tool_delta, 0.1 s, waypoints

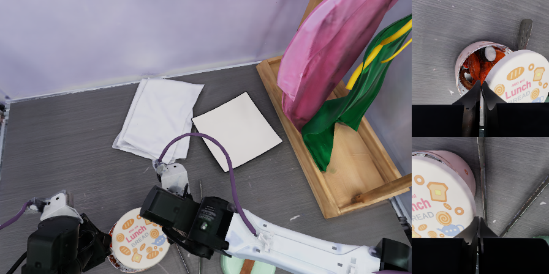R -74 657 78, -39 89 26, 88 27 39, 0. L -225 632 51, -4 81 58, 88 -25 41, 0. Camera 769, 0 90 43, 100 0 0

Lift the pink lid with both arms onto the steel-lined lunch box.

R530470521506511502500 L481496515490493502500
